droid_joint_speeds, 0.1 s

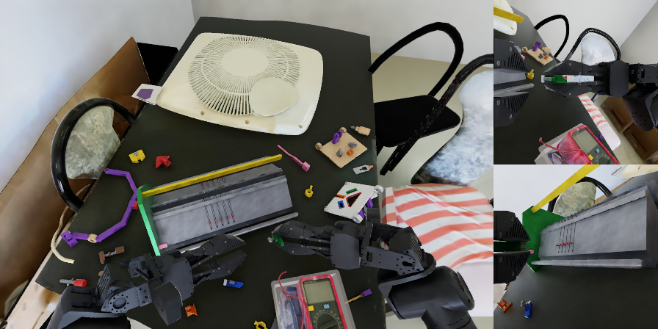R joints 14 -20 2 -130 -151 14 -58, 365 -27 134, 39 85 -36, -64 -3 -77, 13. L joints 13 34 3 -123 -10 -22 -58, 344 70 144, 34 -89 -31, -66 0 -75, 26. Camera 142 78 750, 57 -8 -82, -13 -99 0

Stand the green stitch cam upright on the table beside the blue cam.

[-0.03, -0.05, 0.31, -0.03, 0.14, -0.26, 0.28, 1.00, 0.00, 0.00, 0.00, 0.00, 0.00, 0.00, 0.00, 0.78]
